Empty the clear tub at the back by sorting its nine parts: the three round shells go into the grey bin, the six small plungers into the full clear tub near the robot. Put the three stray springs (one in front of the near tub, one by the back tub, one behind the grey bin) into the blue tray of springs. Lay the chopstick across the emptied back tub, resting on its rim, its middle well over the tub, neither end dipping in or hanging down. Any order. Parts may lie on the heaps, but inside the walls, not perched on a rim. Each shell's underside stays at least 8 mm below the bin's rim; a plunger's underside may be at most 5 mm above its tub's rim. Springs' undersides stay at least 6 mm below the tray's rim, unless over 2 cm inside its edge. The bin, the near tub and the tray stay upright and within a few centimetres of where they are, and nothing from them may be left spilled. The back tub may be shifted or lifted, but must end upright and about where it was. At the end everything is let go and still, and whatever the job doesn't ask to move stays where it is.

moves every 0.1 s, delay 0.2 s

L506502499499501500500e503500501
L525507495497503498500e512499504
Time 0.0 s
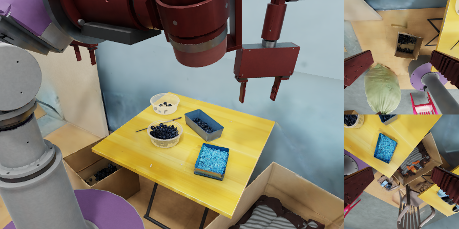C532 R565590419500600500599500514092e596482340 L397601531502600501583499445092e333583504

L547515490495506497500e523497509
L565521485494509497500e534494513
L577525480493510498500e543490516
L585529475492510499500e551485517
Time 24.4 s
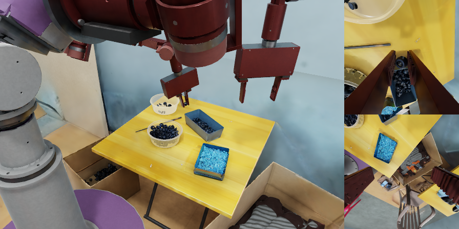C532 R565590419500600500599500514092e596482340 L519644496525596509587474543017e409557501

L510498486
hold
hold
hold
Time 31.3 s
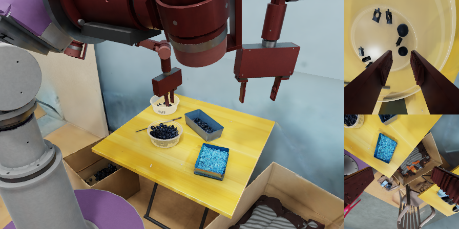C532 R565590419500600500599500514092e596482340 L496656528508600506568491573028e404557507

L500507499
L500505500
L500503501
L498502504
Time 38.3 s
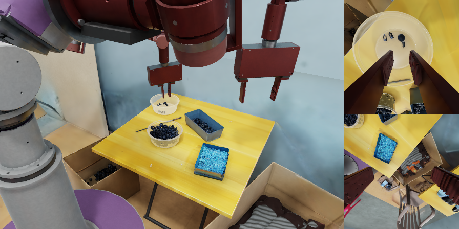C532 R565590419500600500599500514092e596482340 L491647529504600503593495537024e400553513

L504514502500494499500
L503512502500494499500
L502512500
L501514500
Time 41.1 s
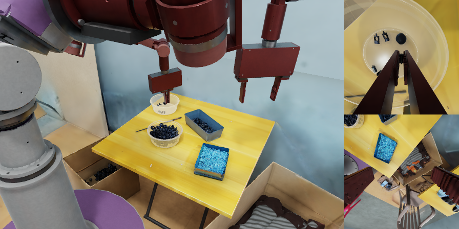C532 R565590419500600500599500514092e596482340 L492651530505600504589493545005e402553511

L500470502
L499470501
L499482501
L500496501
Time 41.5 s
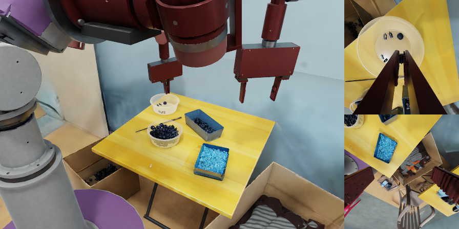C532 R565590419500600500599500514092e596482340 L492638530505600504589493545005e399548516

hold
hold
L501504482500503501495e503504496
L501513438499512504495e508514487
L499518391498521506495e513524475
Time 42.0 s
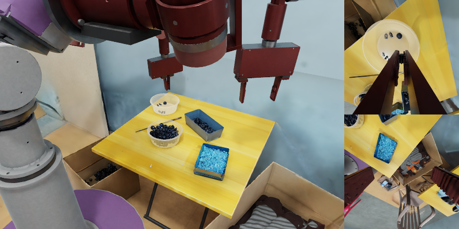C532 R565590419500600500599500514092e596482340 L492636528506600504590493544005e400549515

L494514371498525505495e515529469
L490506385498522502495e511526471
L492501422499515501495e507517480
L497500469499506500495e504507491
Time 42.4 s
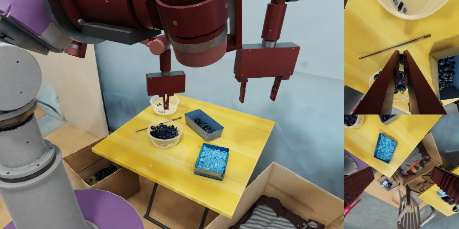C532 R565590419500600500599500514092e596482340 L491641479500600501599500513005e404556507

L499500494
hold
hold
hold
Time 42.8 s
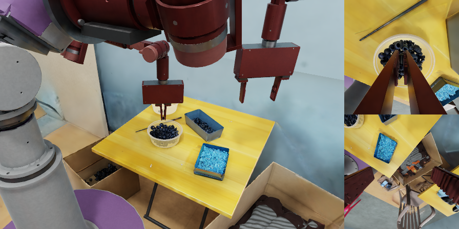C532 R565590419500600500599500514092e596482340 L489642472499600501600501508005e405560503

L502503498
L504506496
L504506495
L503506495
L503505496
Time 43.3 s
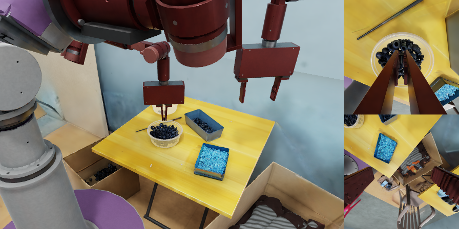C532 R565590419500600500599500514092e596482340 L490643471499600500600500508005e406560502

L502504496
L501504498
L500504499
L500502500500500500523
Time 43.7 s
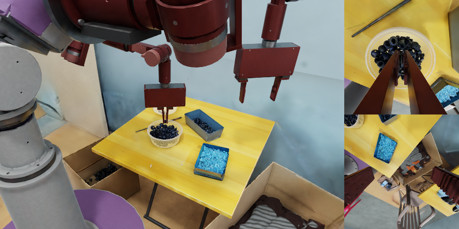C532 R565590419500600500599500514092e596482340 L491645469499600500600500508005e407561501

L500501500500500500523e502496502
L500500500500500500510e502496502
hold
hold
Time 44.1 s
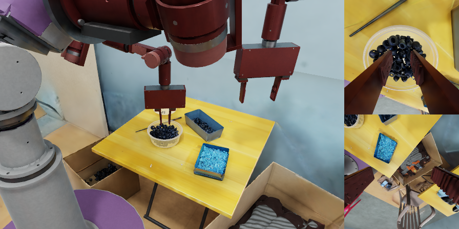C532 R565590419500600500599500514092e596482340 L491646469499600500600501508028e407560501

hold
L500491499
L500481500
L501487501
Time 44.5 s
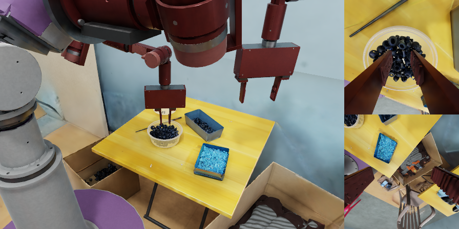C532 R565590419500600500599500514092e596482340 L491645469499600501600501508028e407560501

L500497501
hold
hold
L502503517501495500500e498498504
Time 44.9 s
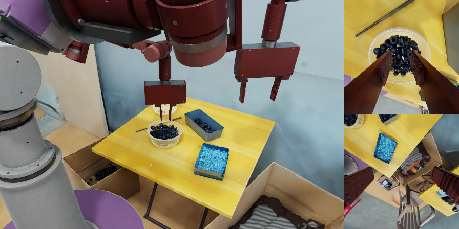C532 R565590419500600500599500514092e596482340 L492641469500600500600500508028e407558503

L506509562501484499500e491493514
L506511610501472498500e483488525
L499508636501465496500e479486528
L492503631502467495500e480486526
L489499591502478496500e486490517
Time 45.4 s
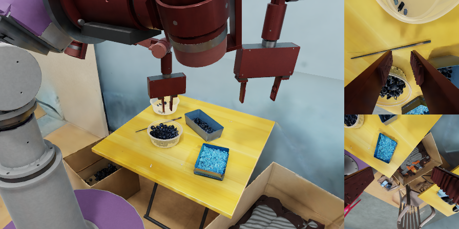C532 R565590419500600500599500514092e596482340 L493646509502600502590497543028e402555509

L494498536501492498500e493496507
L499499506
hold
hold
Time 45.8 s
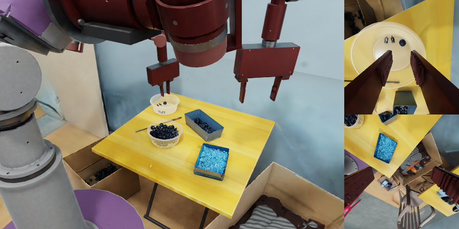C532 R565590419500600500599500514092e596482340 L490645532506600505580493560028e398552515

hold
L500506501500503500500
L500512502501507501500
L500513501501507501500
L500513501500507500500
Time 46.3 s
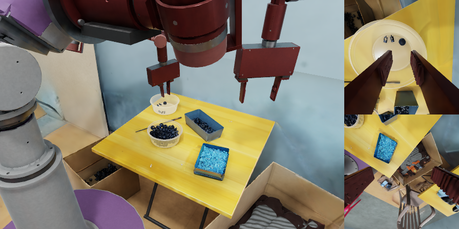C532 R565590419500600500599500514092e596482340 L490647533505600505583493555028e398552514

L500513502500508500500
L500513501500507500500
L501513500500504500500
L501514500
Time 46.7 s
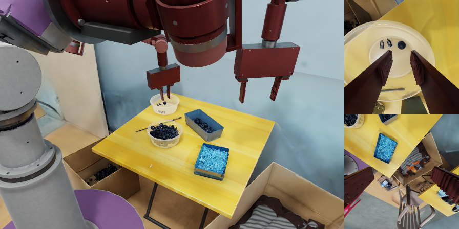C532 R565590419500600500599500514092e596482340 L490653534506600505589493546028e400554512

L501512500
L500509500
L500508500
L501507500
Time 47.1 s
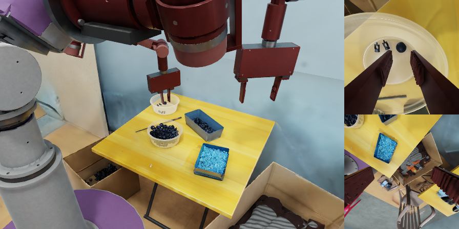C532 R565590419500600500599500514092e596482340 L490657534506600505589493545028e401556510

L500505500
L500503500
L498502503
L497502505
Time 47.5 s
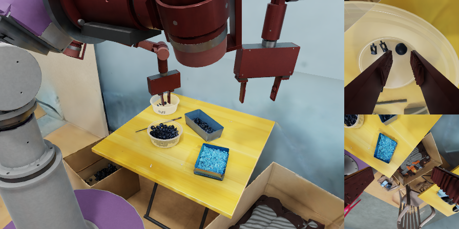C532 R565590419500600500599500514092e596482340 L491660534506600505589493545028e402557508

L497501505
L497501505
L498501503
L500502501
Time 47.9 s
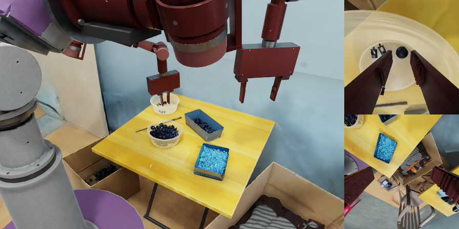C532 R565590419500600500599500514092e596482340 L489660536506600505589493545028e402557508

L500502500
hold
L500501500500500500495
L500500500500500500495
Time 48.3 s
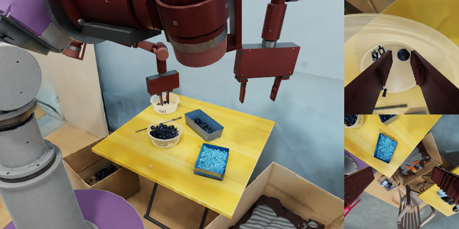C532 R565590419500600500599500514092e596482340 L489661537505600505589493545028e402557508

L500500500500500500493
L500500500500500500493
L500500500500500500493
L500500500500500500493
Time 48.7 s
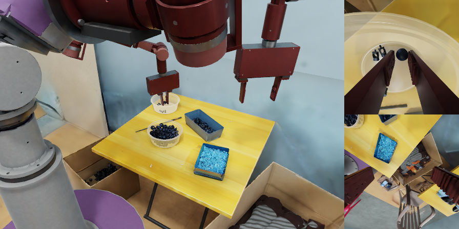C532 R565590419500600500599500514092e596482340 L489661537506600505589493545018e402557508

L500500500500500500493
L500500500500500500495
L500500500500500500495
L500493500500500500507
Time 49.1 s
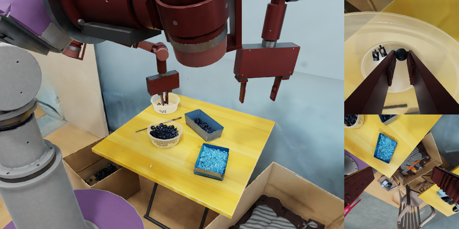C532 R565590419500600500599500514092e596482340 L489661537506600505589493545017e402557509

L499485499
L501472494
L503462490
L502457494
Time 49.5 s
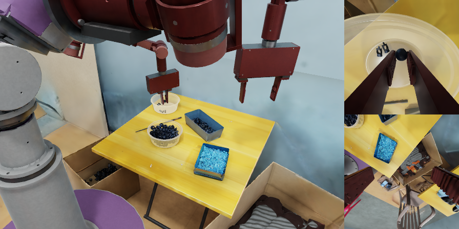C532 R565590419500600500599500514092e596482340 L489655534505600504589493545017e400555512

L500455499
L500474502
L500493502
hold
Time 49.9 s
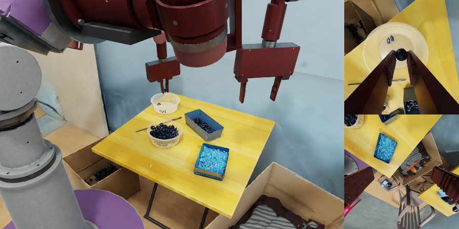C532 R565590419500600500599500514092e596482340 L490638533506600505589492544017e397549517

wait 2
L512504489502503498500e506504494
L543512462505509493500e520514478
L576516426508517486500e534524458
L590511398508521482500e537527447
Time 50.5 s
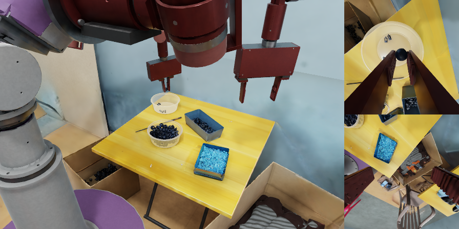C532 R565590419500600500599500514092e596482340 L498641528511599508591487539017e401552512

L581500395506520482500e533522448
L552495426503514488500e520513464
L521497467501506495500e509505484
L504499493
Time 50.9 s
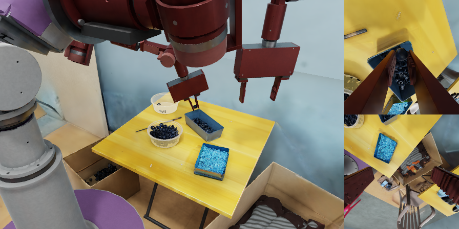C532 R565590419500600500599500514092e596482340 L530643488536593510592463511017e412559496

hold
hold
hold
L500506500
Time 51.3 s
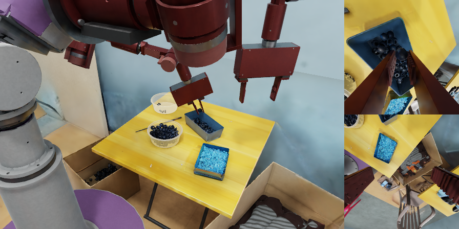C532 R565590419500600500599500514092e596482340 L531643487537592511592462510017e413561493

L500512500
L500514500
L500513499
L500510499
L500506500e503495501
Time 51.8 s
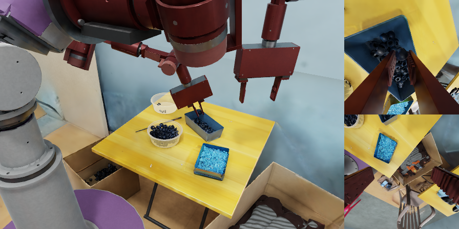C532 R565590419500600500599500514092e596482340 L531648488537592511592462511017e413561492

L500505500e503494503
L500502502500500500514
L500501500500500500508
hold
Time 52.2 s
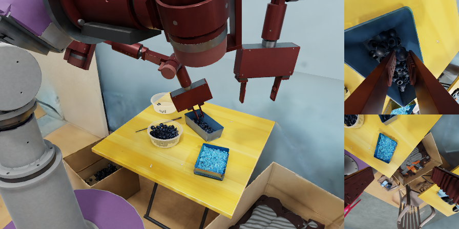C532 R565590419500600500599500514092e596482340 L531650487537592510592462510026e414561492

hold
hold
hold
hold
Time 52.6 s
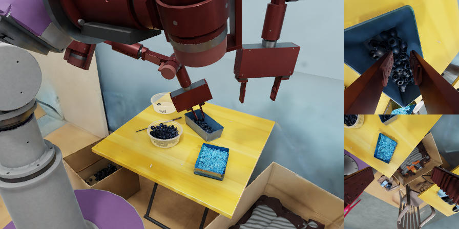C532 R565590419500600500599500514092e596482340 L531650487537592510592462510025e414560493

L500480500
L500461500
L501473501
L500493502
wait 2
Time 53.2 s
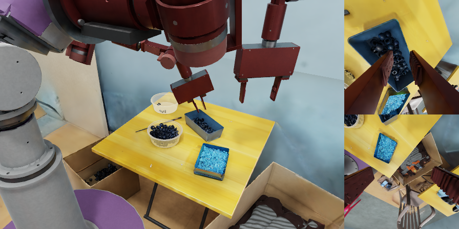C532 R565590419500600500599500514092e596482340 L531640487538592510592461510025e414557496

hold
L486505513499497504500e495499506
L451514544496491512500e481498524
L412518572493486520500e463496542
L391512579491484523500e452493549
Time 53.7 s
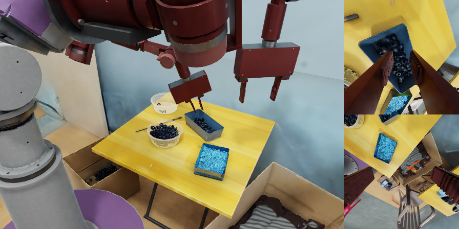C532 R565590419500600500599500514092e596482340 L522643494529595510594470517025e409557501

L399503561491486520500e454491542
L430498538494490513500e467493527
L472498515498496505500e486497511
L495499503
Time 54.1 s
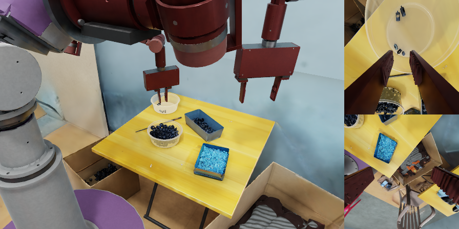C532 R565590419500600500599500514092e596482340 L481646520500600501593500538025e394555515

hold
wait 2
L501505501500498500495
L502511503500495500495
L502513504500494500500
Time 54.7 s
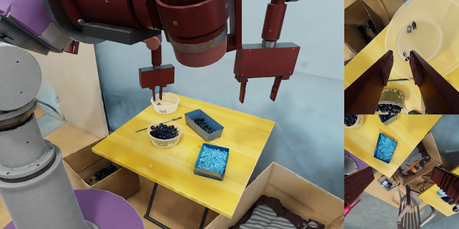C532 R565590419500600500599500514092e596482340 L481646521499600501592500539022e392555517

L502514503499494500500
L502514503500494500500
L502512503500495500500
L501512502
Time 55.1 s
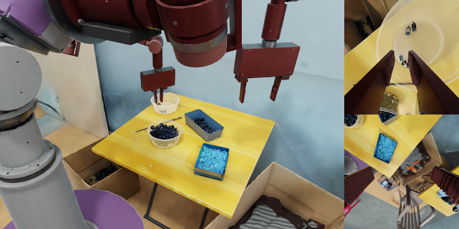C532 R565590419500600500599500514092e596482340 L482652523499600501588500548021e394556515

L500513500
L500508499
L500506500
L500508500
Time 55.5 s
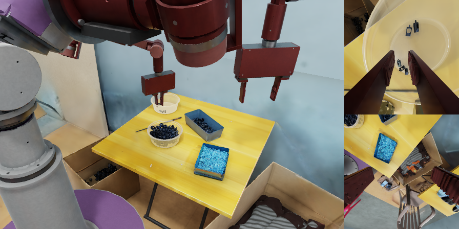C532 R565590419500600500599500514092e596482340 L482656523499600500587500550021e395558513

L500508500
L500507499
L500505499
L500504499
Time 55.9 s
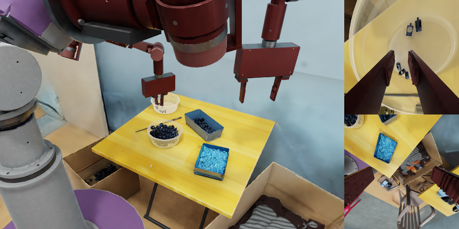C532 R565590419500600500599500514092e596482340 L482659523499600500587500550021e396559512

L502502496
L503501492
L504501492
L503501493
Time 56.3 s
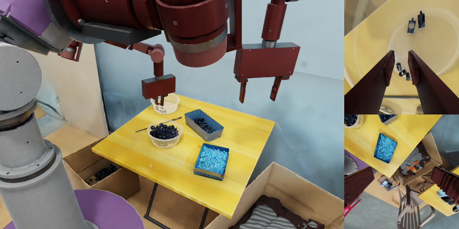C532 R565590419500600500599500514092e596482340 L483660522499600500587500550021e396560511

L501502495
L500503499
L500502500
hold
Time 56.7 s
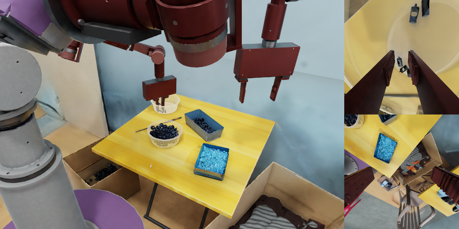C532 R565590419500600500599500514092e596482340 L484661520499600500587500550021e397560510

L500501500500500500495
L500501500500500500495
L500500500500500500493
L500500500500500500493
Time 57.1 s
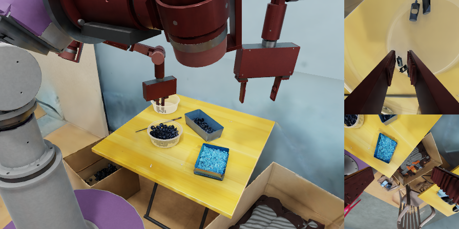C532 R565590419500600500599500514092e596482340 L484661519499600500587500550017e397560510

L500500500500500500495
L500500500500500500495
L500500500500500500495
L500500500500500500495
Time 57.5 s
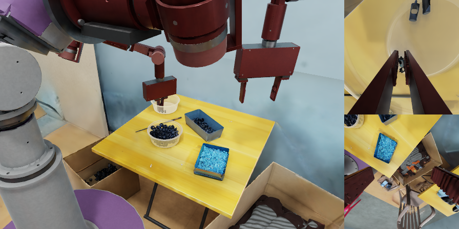C532 R565590419500600500599500514092e596482340 L484661519499600500587500550007e397560510

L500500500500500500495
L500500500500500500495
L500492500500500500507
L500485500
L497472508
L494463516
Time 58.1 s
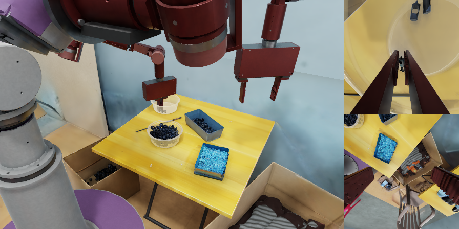C532 R565590419500600500599500514092e596482340 L483659519499600500587501549007e396559511

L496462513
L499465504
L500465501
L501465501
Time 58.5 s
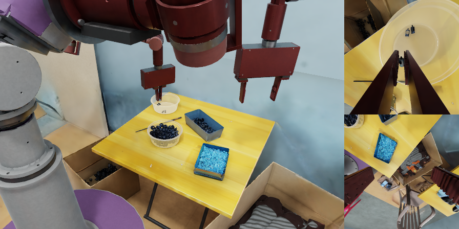C532 R565590419500600500599500514092e596482340 L482644523499600500587501549007e393553517

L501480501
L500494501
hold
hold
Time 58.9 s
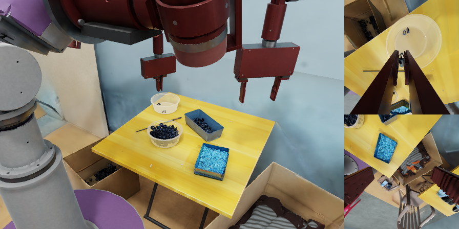C532 R565590419500600500599500514092e596482340 L483634523500600500587500549007e393550519

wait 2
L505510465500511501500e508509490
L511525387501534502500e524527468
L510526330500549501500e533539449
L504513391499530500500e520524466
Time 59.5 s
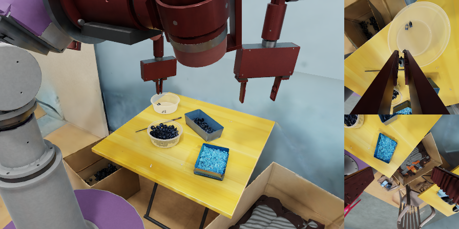C532 R565590419500600500599500514092e596482340 L485639503498600502596501529007e396553515

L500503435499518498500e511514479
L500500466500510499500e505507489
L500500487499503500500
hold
